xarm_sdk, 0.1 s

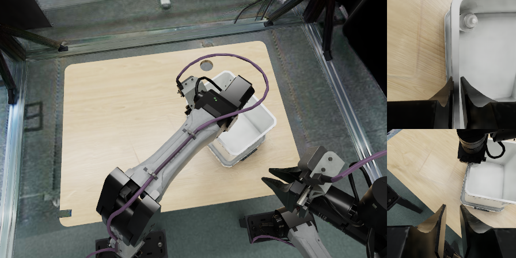R 110 -132 323, 70 62 -36, 66 -75 -2, 19. L 311 -41 137, 47 17 -86, 48 -87 9, 9. Camera 50 35 826, 34 -5 -94, -15 -99 0
right.set_servo_cartesian([109.7, -131.5, 323.3, -177.1, -68.9, 38.5])
right.set_gripper_position(188)
left.set_servo_cartesian([310.8, -41.0, 137.3, 174.4, -29.7, 31.5])
left.set_gripper_position(85)

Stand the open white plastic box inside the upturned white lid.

right.set_servo_cartesian([109.6, -131.5, 323.4, -177.0, -68.8, 38.4])
right.set_gripper_position(197)
left.set_servo_cartesian([309.5, -37.0, 128.2, 174.6, -29.5, 30.1])
left.set_gripper_position(0)
